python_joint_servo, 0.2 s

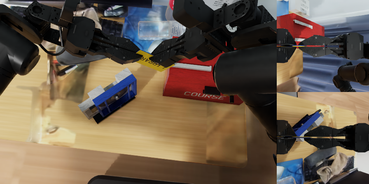R joints -48 -19 40 -116 29 74 99, 446 34 277, 3 62 -79, 100 -4 0, 3. L joints -40 51 -35 -97 39 19 -70, 448 86 276, -4 -93 -37, -100 4 0, 3. Camera 155 49 835, 33 4 -94, 11 -99 0
right.servo_j([-0.829, -0.325, 0.694, -2.032, 0.499, 1.294, 1.730])
right.gripper.move(0.003)
left.servo_j([-0.699, 0.891, -0.611, -1.701, 0.686, 0.340, -1.223])
left.gripper.move(0.003)

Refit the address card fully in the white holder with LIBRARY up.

right.servo_j([-0.829, -0.325, 0.695, -2.033, 0.499, 1.295, 1.730])
right.gripper.move(0.000)
left.servo_j([-0.701, 0.891, -0.613, -1.698, 0.687, 0.338, -1.225])
left.gripper.move(0.000)
